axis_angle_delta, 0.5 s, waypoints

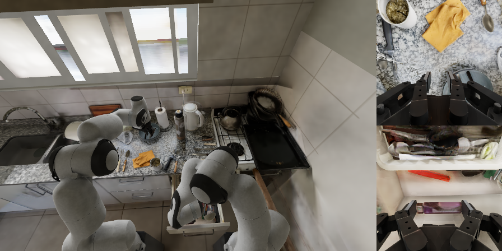R 141 -13 110, -31 -2 -95, 4 -100 1, 74. L 637 266 389, 0 0 -100, 34 94 0, 29. Camera -67 -49 1268, 67 3 -75, 1 -100 -3

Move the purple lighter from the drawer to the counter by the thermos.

right position: 10.7 -0.7 11.5; rotation: 0.01 -0.01 -1.00 32.6; gripper: 3.4
left position: 0.0 0.0 0.0; gripper: 2.9
